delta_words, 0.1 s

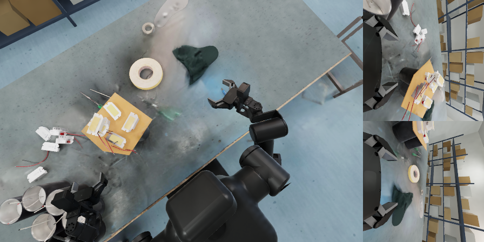R 139 732 310, -75 29 60, 63 1 78, 107. L -390 728 -75, -26 59 76, 94 -2 33, 107. Camera 928, -1 98 21, 100 1 0

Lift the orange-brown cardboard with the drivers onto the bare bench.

R left 26 down 3 near 3 tipnear 3 ccw 1 tipleft 4 close 13 L left 7 down 4 away 13 tipaway 1 cw 3 tipright 7 close 14
